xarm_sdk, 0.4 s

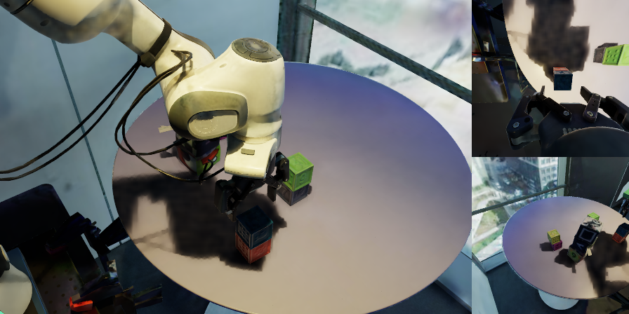R 474 -182 148, 0 0 -100, 100 -5 0, 88. Camera 128 -609 807, 42 59 -69, 81 -59 0
arm.set_servo_cartesian([474.4, -182.0, 148.1, -179.9, -0.2, 87.0])
arm.set_gripper_position(846)

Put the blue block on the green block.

arm.set_servo_cartesian([481.4, -182.6, 125.8, -179.6, -0.2, 87.8])
